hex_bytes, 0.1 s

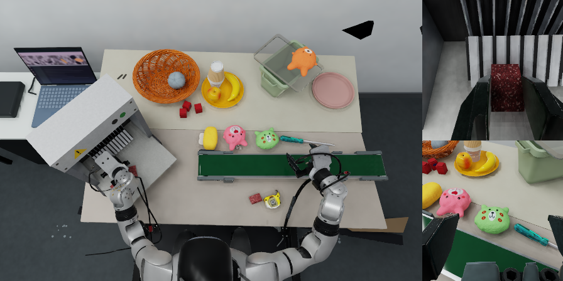R 289 808 271, -34 43 84, 93 1 37, 82. L -374 918 273, -63 50 60, 69 1 72, 25. Camera 1034, 0 93 36, 100 0 0

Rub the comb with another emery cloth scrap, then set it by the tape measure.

8008008008008008000008007BC7FE800800800FFF
